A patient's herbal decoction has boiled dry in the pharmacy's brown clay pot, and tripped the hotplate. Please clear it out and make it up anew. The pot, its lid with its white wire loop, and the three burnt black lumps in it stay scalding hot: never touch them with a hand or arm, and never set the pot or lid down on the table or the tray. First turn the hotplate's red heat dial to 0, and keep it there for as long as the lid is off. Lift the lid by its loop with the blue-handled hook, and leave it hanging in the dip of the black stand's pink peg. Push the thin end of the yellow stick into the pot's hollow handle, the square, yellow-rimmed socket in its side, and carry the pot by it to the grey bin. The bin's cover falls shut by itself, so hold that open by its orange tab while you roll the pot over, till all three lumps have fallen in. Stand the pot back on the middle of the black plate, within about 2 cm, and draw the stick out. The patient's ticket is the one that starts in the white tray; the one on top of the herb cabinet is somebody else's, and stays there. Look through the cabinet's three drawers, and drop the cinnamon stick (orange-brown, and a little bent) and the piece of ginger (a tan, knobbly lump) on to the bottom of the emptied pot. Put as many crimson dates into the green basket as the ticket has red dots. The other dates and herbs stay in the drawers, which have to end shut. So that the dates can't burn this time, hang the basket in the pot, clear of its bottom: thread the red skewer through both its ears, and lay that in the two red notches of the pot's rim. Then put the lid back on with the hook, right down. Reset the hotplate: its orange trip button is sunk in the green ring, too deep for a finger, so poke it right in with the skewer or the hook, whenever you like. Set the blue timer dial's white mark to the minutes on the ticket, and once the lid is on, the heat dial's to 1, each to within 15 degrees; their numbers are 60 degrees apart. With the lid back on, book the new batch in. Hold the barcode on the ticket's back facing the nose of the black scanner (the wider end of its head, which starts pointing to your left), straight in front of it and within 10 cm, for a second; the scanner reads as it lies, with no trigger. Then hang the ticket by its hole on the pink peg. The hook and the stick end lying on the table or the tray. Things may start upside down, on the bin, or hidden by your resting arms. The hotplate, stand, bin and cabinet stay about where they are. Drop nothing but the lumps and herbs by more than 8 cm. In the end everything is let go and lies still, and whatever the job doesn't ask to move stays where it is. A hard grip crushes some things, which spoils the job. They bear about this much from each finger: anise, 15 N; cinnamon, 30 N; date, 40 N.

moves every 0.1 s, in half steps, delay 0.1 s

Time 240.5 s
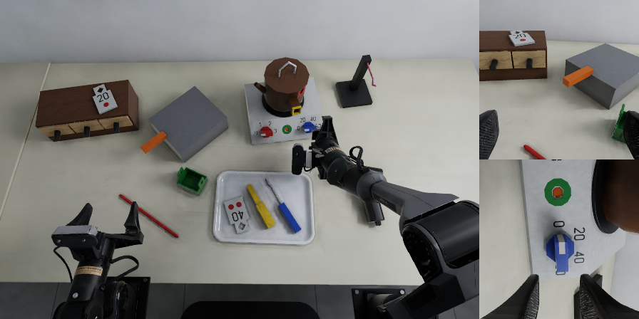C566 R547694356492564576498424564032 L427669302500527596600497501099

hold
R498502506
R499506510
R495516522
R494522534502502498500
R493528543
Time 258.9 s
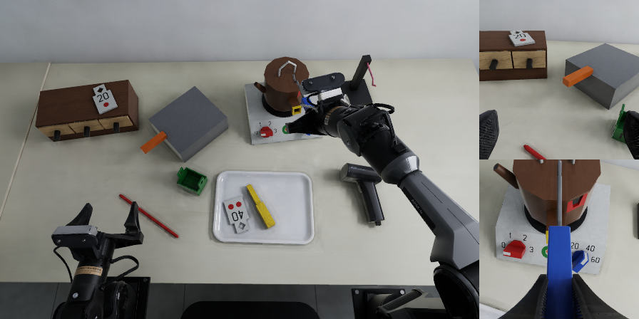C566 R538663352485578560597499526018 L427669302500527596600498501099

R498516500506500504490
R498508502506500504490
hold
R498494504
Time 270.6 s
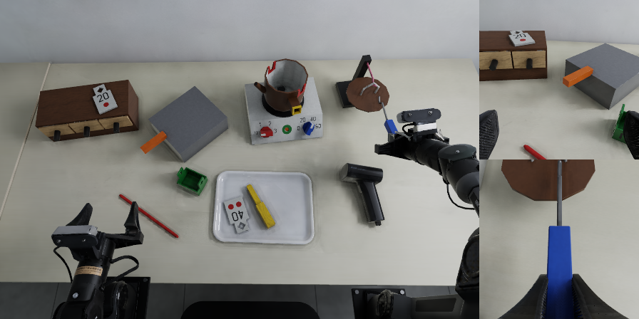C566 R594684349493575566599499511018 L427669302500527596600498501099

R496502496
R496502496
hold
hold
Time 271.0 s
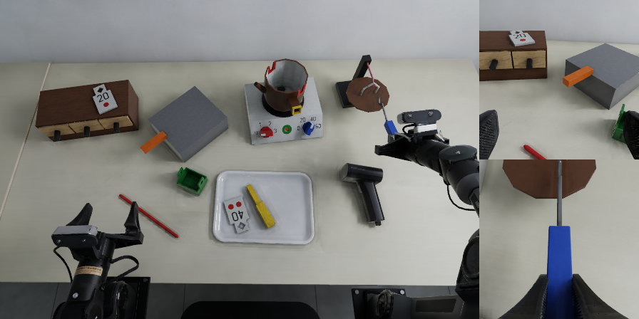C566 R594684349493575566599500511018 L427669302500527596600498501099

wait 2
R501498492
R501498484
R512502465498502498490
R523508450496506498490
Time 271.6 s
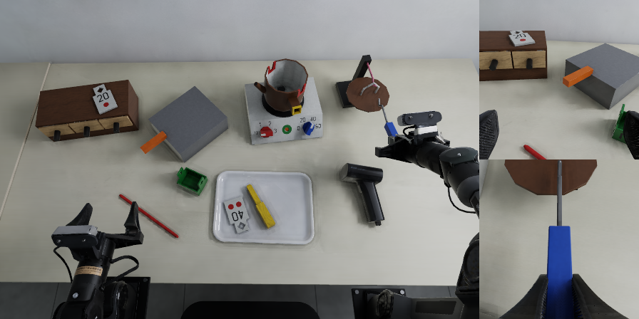C566 R595684345493576565599500511018 L427669302500527596600498501099

R560536462489524491490
R593562480485542483490
R607568515493552480490
R611566539505554480490
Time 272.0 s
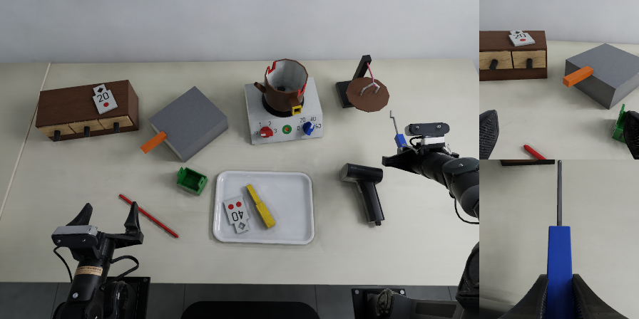C566 R607692342511580559599492492018 L427669302500527596600498501099

R582550565513546483490
R552526555517528487490
R522508537518512497490
R519510547526510500490
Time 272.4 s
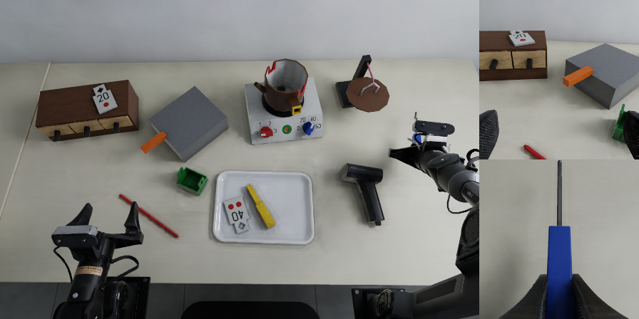C566 R616698348526575561596487475018 L427669302500527596600498501099

R500528570537504510490
R480544589545500519490
R476552572535496518490
R483556545523496511490
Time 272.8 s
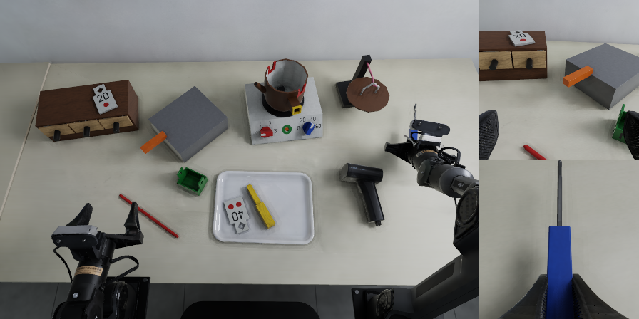C566 R614705357522567571596497473018 L427669302499527596600498501099

R494540526512498503490
R497528518510500501490
R499514514508500499490
R501508514508500499490
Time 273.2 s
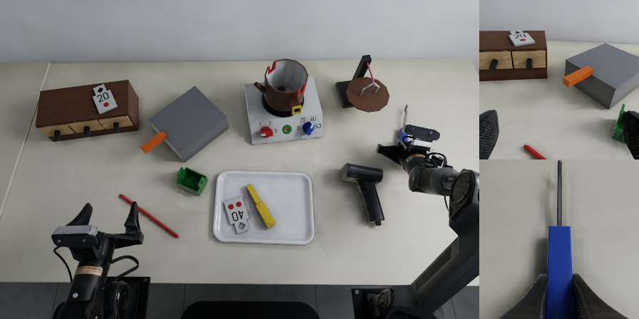C566 R613711359520565574597500474018 L427669302499527596600498501099

R501502512506500500490
R501502510
R501502508504500500524
R501502508504500500524
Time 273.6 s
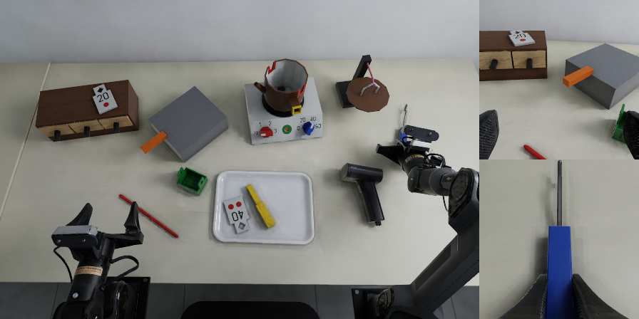C566 R613711359520564574597500474022 L427669302499527596600498501099

R501502508504500500519
R501502508
R500502506
R500502504
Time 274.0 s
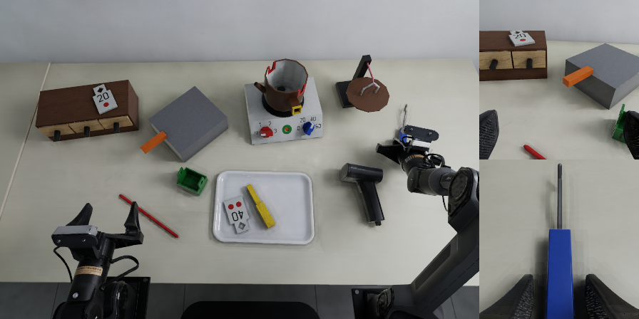C566 R613711360520562575597500474040 L427669302499527596600498501099

hold
hold
hold
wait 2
R500494494 L504496502498502496460
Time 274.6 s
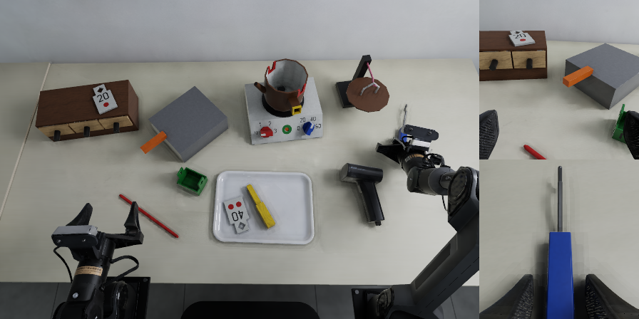C566 R613711361520562576597500474040 L427669302500527596600497501092

R497488490 L508494501494502494460
R493468476 L522482507483508483460
R490448463 L537472510472512474474
R481420451 L562462522457516461486
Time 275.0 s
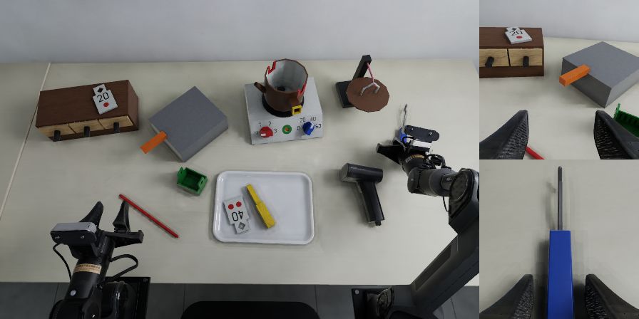C566 R613708358520562576597500474040 L429667303504533594600492498043

R472404444 L576456531445516453500
R458392433498496498500 L593462544435512454500
R445386423496494496500 L601472550431508456500
R434394408496492496500 L610490553430500466500
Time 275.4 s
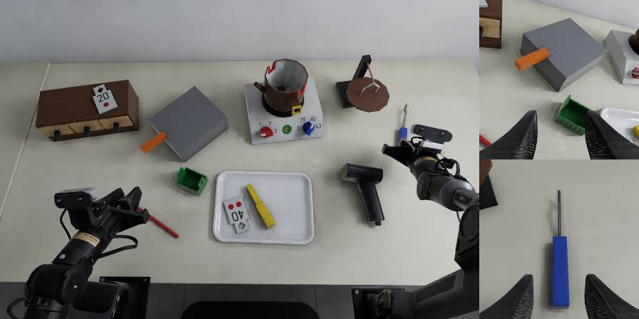C566 R607688347521561576597499475040 L446659311526561575593463498039

R431402396496492498500 L614504555428498476500
R432420382496494500500 L627524550429494484500
R432434374496494502500 L633540546429492492500
R435456366496492502500 L636558534434488500500
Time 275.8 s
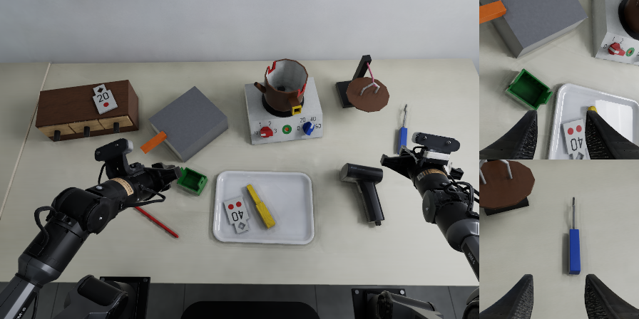C566 R597674332519561577597498478040 L464660320531581550589457514039

R439472364496490502500 L634570524438486508500
R448492379494490502500 L631582508447484513500
R455504397494490502500 L626590498451484519500
R469510426496494502500 L615600485457482523500
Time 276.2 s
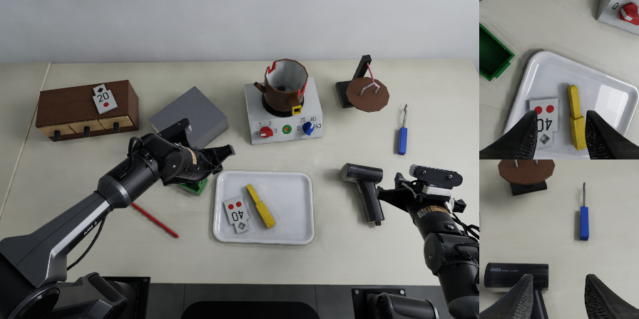C566 R588670311514562578599499483040 L489676324522595521589472535039

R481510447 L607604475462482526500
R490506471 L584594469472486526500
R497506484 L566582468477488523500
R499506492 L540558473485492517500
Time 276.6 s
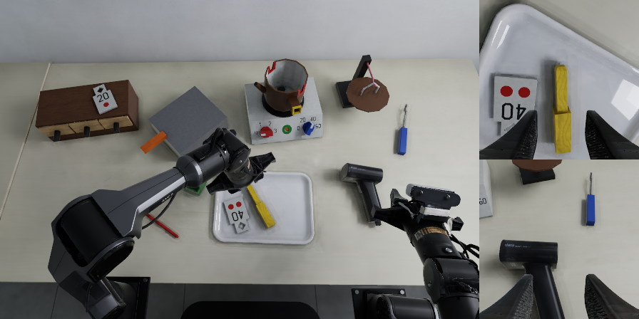C566 R586670307513562578599500484040 L505691320510599507589488544039

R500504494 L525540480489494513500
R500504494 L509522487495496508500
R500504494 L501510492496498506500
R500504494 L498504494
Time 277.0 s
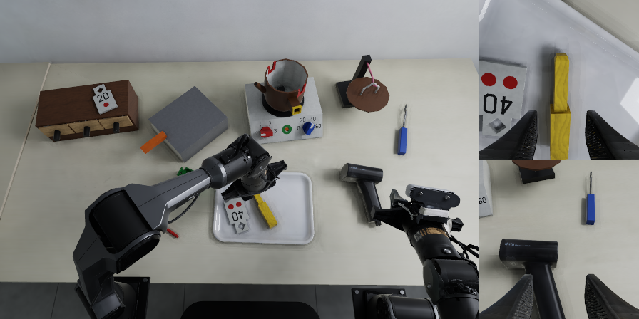C566 R586670307513562578599500484040 L507695318507600504588492547039

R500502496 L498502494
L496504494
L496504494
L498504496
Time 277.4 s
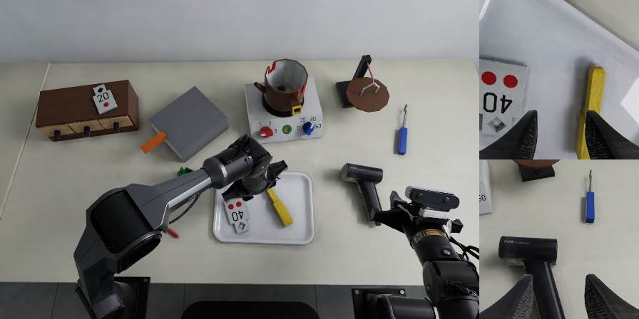C566 R586670306513562577599500484040 L507695318506600503588493547039

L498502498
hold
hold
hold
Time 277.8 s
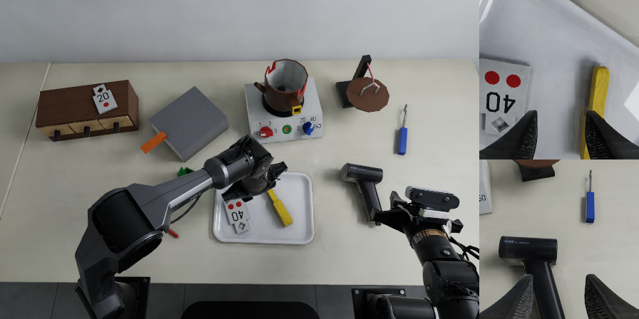C566 R586670306513562577599500484040 L507695318505600503588494547039

hold
L508502499
L514506501
L534516504
L548524505500504500500
L554536505
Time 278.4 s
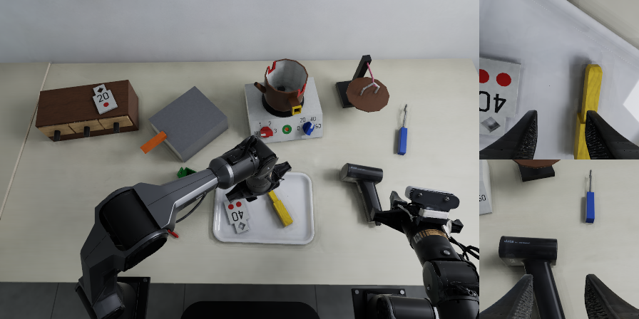C566 R586670306513562577599500484040 L511697319505600503588494546039

L554542505498504502500
L536550502498502504500
L518554501496500506500
L504548500496500506500
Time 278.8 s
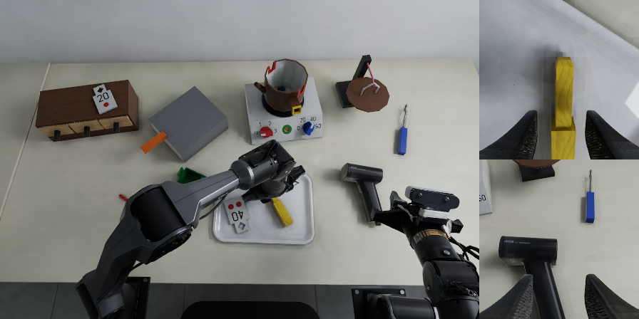C566 R586670306513562577599500484040 L518705318503600501589497545039

L502540502
L502526504
L504518504500500500500
L504512504500500500461
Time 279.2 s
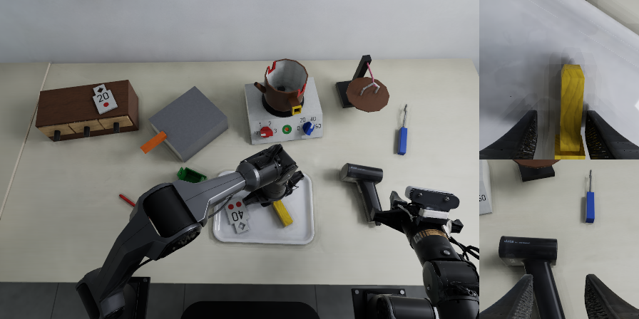C566 R586670306513562577599500484040 L517711318499600499589501545031

L502506504500500500461
L504502504502500498476
L502500502502500498487
L502500502502500498487
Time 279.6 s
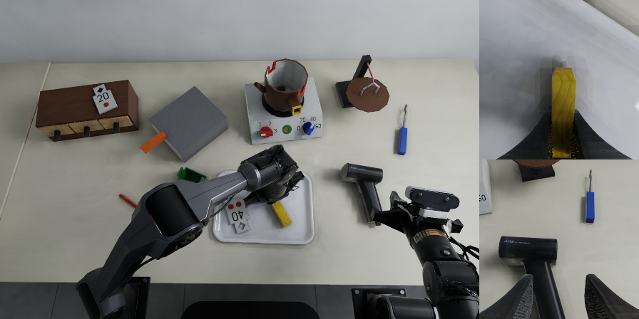C566 R586670306513562577599500484041 L518711318500600500589501545014

L502500502502500498487
hold
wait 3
L500494500
L500486502
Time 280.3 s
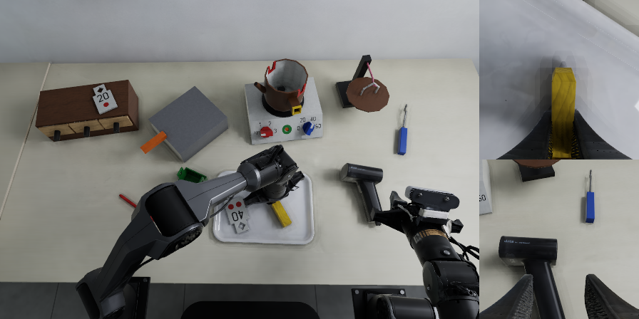C566 R586670306513562577599500484041 L518711318500600500589500545014

L500462502502500496490
L500440502503500492490
L499410512507496482490
L495394520506494474490
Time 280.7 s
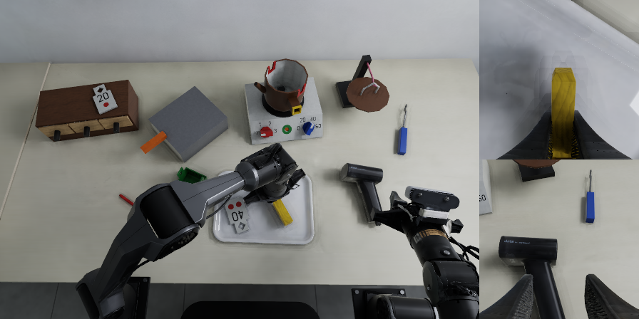C566 R586670306513562577599500484041 L518705319504600503589495545014

L486382537508488463490
L479372549511484453490
L471368556515482447490
L467366556519482447490
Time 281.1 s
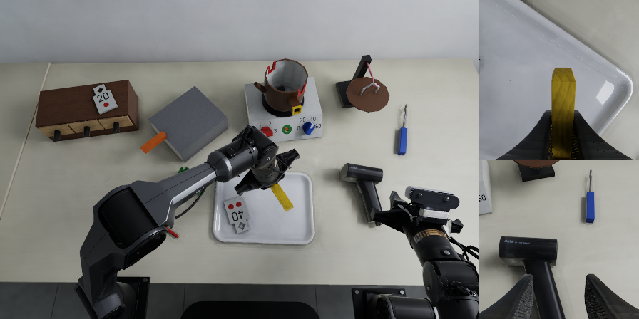C566 R586670306513562577599500484041 L515685325525596510582474551014

L461370553521480451490
L457372549523480452490
L456388541522482461490
L460404533522486467490
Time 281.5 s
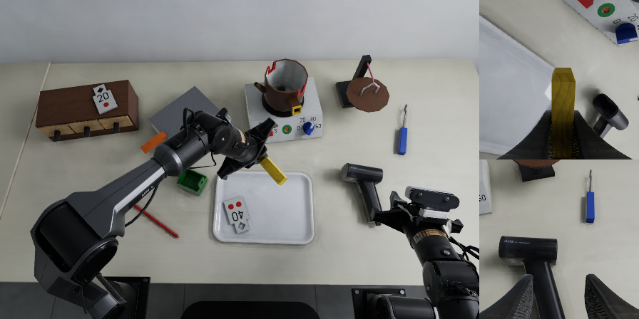C566 R586670306513562577599500484041 L508666333546585525565448556014

L471430522516490475490
L481450515513494483490
R493490508502496504505 L491468509507496490490
R483482519506494508505 L494480506504498494490
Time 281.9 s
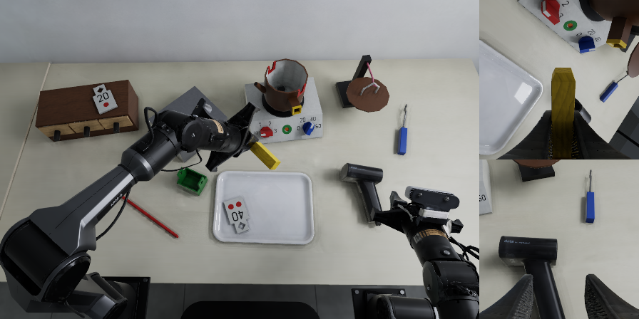C566 R585670306511562578599500485044 L504658336553578533557438555014

R459454545515488517500 L498484504
R440430566522486525500 L498486504
R419406583530486532500 L498486504
R409396590532486536500 L498486504
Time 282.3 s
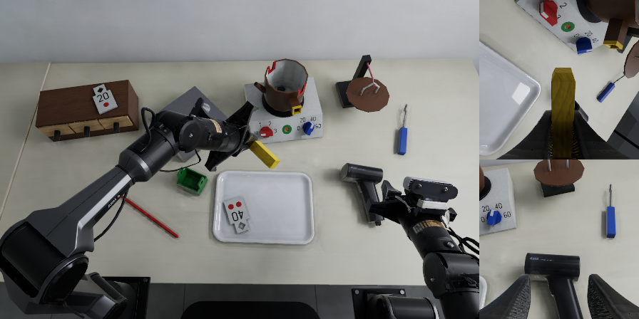C566 R577662314499555583599512493045 L504658336553578533556438555014

R402398594533490544500 L500488504
R398402599535488548500 L500492502
R385424589531482552500 L502494502
R388444575527482548500 L502494502
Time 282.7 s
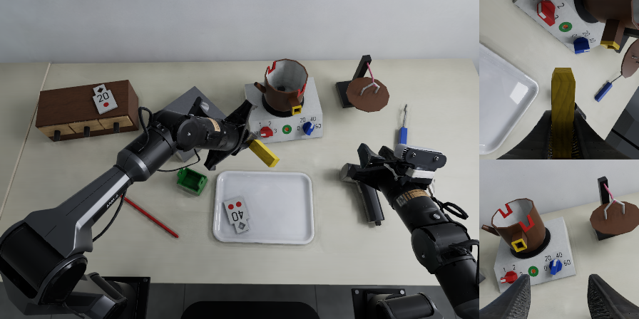C566 R560647329481537591593536505045 L503657336554577533555437555014

R413466550516480539500 L500496502
R399484524508470538500
R370498502500456538500
R348514479491446541500
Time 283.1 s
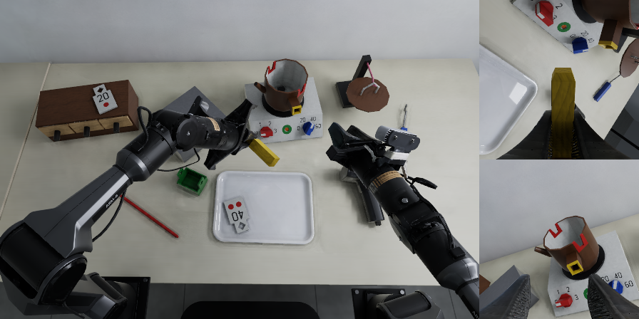C566 R540645334458526587579557521045 L503656337554577534555437555014

R347524459482442539500
R371530450476448532500
R394532446473454524500
R427526458479468515500
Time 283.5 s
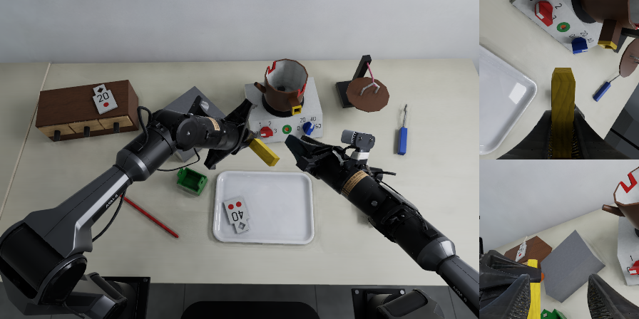C566 R520649327432526568561572533045 L503656337554577534555437555014

R450520469485478511500
R473510484490488507500
R488506495494494504500
R494504498
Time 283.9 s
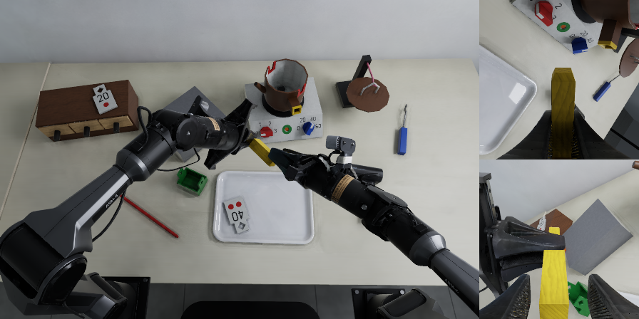C566 R516651324427527562556576533045 L503656337554577534555437555014

R496502502
R496502502
R496502502
hold
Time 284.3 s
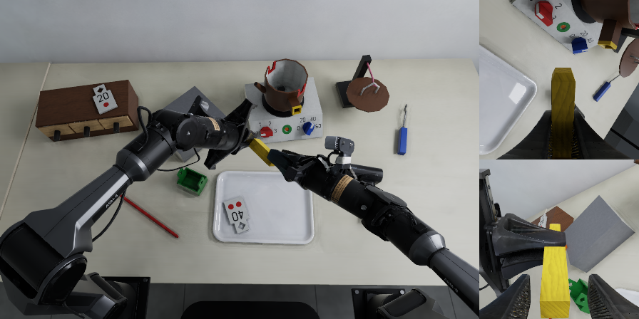C566 R515652323426528562555577532045 L503656337554577534555437555014

hold
hold
hold
hold
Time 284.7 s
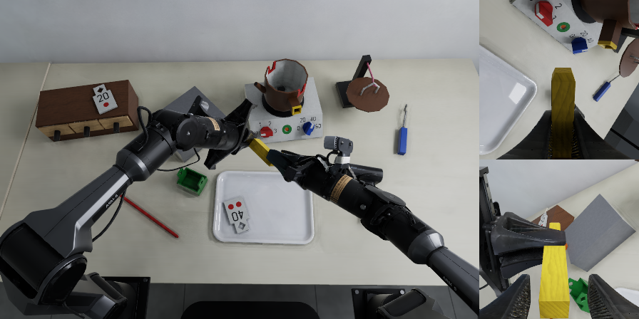C566 R515651324426527561555577532045 L503656337554577534555437555014

R494500504
R491502509
R475504518502498500500
R463508524
R458510527502498502500
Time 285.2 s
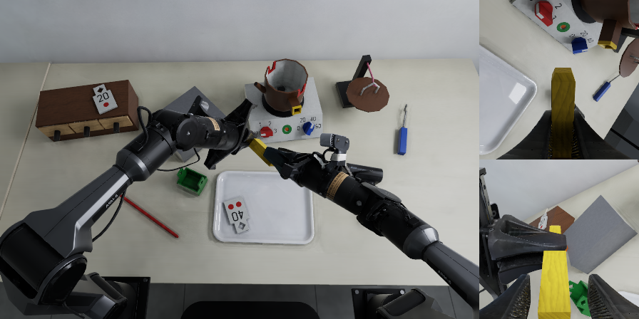C566 R511653327426527561555576533045 L503656337554577534555437555014

R458510529
R465508524
R471504520
R481502513
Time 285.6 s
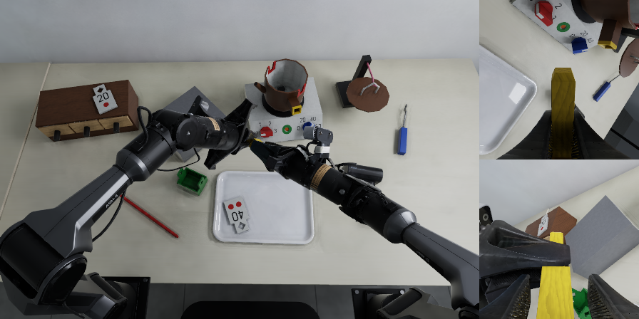C566 R506654331425527561555577534045 L503656337554577534555437555014

R487502509
R492500502500498500460
R496500500500498500460 L504500498
R496498498500498502469 L504500498
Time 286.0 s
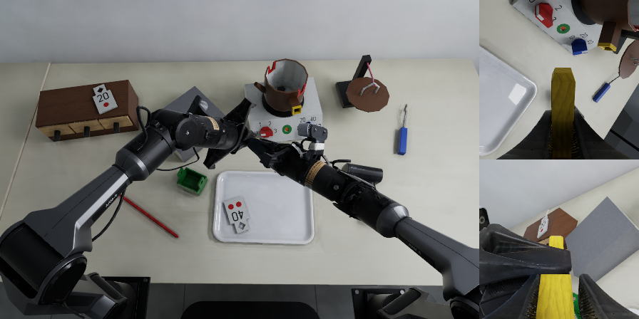C566 R504654332425526561554577534021 L503656337554577534555437555014

R500502498500500500479
R500502498500500500479
R500502498500500500479
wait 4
L502500498500500500525
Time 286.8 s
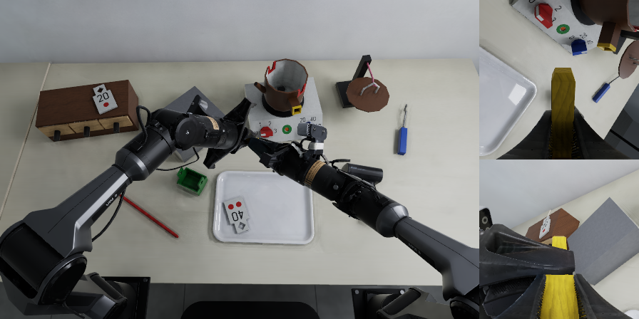C566 R504654332425526561554577534021 L503656337554577534555437555016

L500500498500500500525
L500500498500500500519
hold
hold
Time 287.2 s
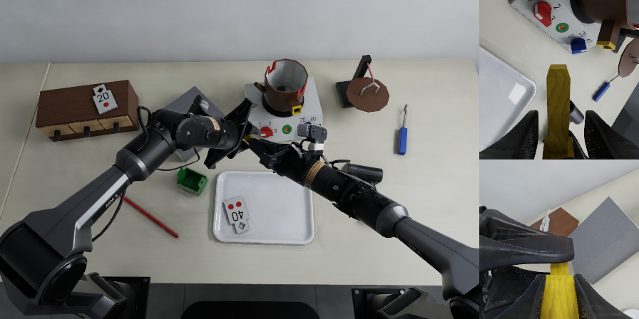C566 R504655332425526561554577534021 L503656337554577534555437554037

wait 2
L492492497
L486484493
L473470484
L465458478
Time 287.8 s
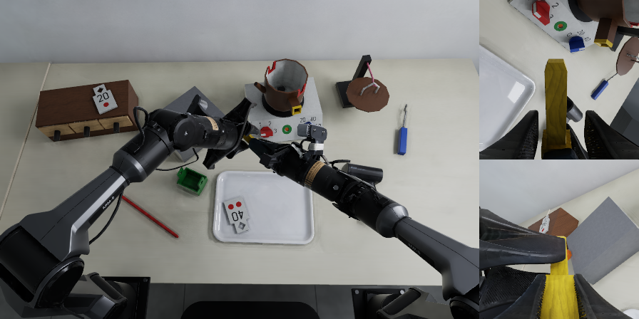C566 R504655332425526561554577534021 L502652335555576534555436554037

L459454481
L461458482
R508506501494504504490 L466480496500492500500
R516514505489506509490 L468504508498486498500
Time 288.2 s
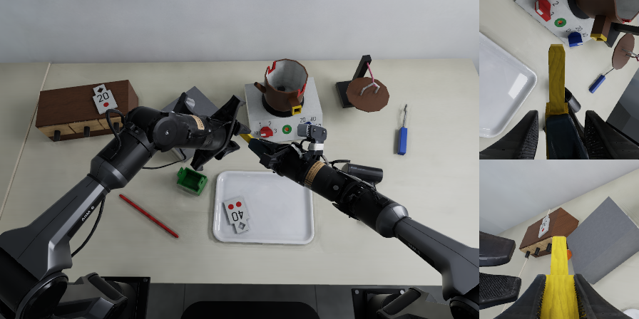C566 R504655332425526561554577534021 L497645332556576534554436554037

R543532511477518521490 L453534525498466492500
R567546518466528534490 L438558536497448486500
R596556524461540543490 L418572541499434478500
R610558527457548549490 L405578544500426474500
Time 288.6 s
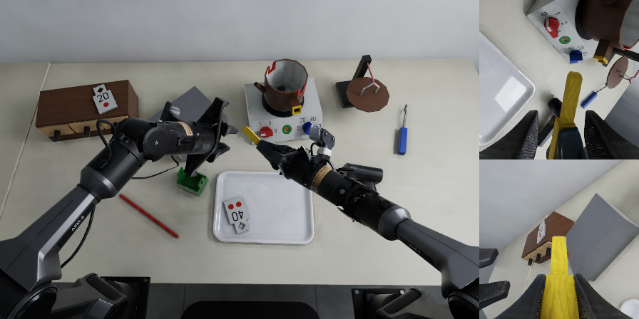C566 R513661333429525566544588514021 L489653335551573545536435567037

R622554524461554553490 L395584545504424472500
R630550520465556552490 L395586545506424470500
R614544531473552546490 L393588549510426473500
R593540542480544537490 L393588553511426477500
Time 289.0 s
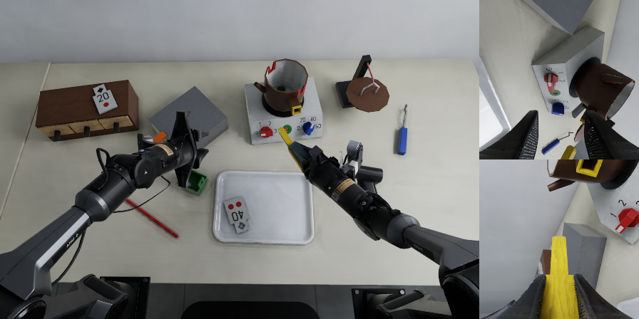C566 R532670336445523580518597484021 L472668340539566565496431572037

R555526549489528523490 L385586547511430487500
R527516546497516512490 L378590538510434495500
R508506536500506504490 L371582518510440503500
R502500528 L368576506509442511500
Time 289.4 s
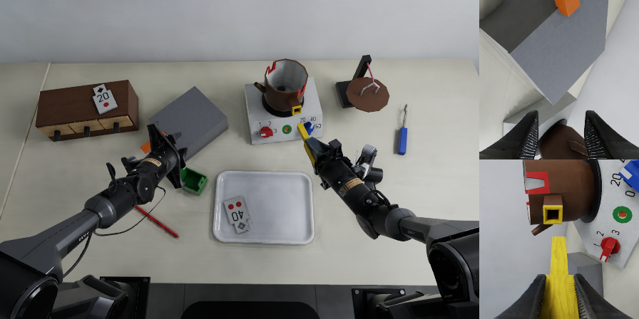C566 R538675343453523585506597478021 L451682347512559580465427559037

R503498518 L379560494507450514500
R505498512 L393548489505458516500
R504498508 L419534487503470516500
R504498506 L441526488501480514500
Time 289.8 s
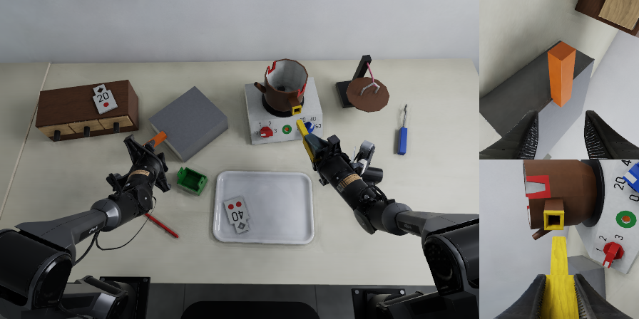C566 R538675345453522585506597478021 L437688345491556582457423547037

R504496506 L465518490499490510500
R504496504 L478516493497496508500
R502498502 L486514495496498506500
L488514495496500506500
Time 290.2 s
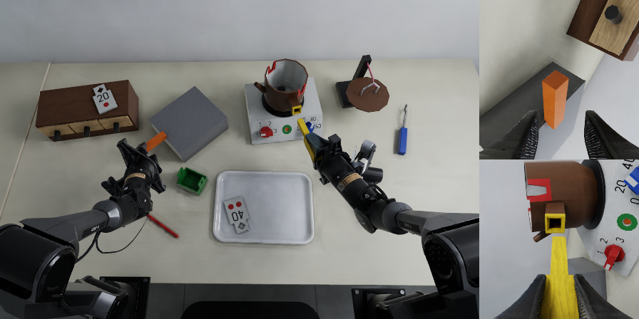C566 R538674345453522586506597478021 L434688345487556582456423546037

L490514495496500506500
L490514495496500506500
L492510497496500506500
L496506498
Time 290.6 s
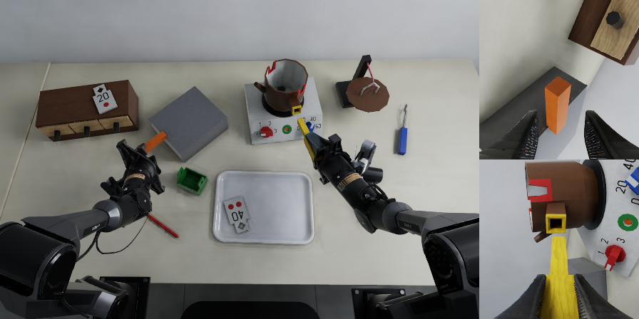C566 R538674345453522586506597478021 L433690345486556581458422547037

L498502498
hold
hold
hold
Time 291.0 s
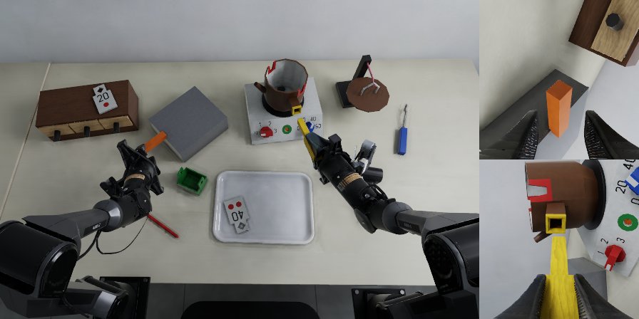C566 R538674345453522586506597478021 L433690344486557581459422547037

hold
R500500502
R500500504
R501498510
